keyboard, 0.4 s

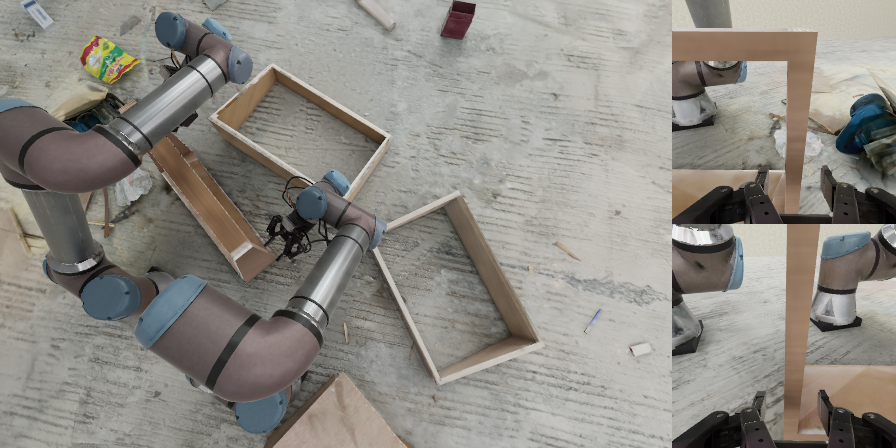R -193 943 101, -65 53 -55, -65 0 76, 53. L -512 850 484, -65 52 -55, -64 0 76, 54. Camera 1038, 0 98 19, 100 0 0

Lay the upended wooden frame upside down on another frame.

R> a22 f17 s18 x18 L> a21 f18 s18 x19
